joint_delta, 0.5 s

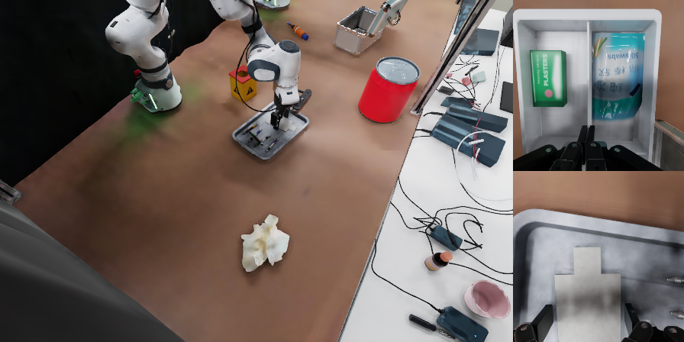R joints 5 27 11 -131 -12 157 28, 499 -364 6, 0 0 -100, -3 -100 0, 79. L joints 4 6 -4 -114 1 120 -77, 575 550 270, 1 1 -100, 98 -21 0, 2. Camera 841 -1129 868, -29 48 -83, 86 52 0

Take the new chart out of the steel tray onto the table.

R493495507497506497494449 L543637529734494400578498
